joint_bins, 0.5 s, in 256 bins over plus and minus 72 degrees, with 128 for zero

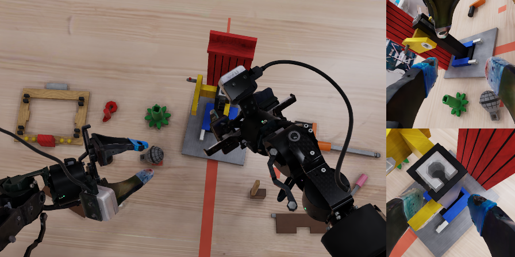R joints 26 20 -45 72 30 5 -33, 368 -21 103, 55 44 -71, 63 -78 0, 43. L joints -11 -47 51 65 16 4 -54, 260 102 130, 44 -88 -18, -68 -19 -71, 44. Camera 45 9 909, 33 3 -94, 9 -100 0

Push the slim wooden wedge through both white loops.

104 160 140 191 136 116 116 118 128 125 130 157 125 103 168 91
